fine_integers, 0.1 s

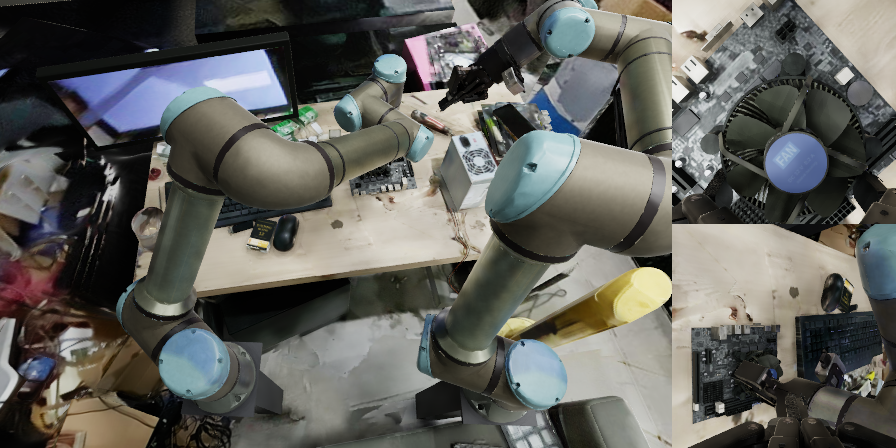R 587 -188 277, -12 66 -74, -13 73 67, 0. L 620 -56 35, 0 0 -100, 55 84 0, 86. Camera -109 43 967, 47 2 -88, 3 -100 0
58685,-18836,27655,2478,-28644,-11034,8,62011,-5635,3511,-9004,-30071,38,8562

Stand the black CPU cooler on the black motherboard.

58672,-18836,27650,2491,-28643,-11035,13,62066,-5701,3573,-8885,-30106,38,8760
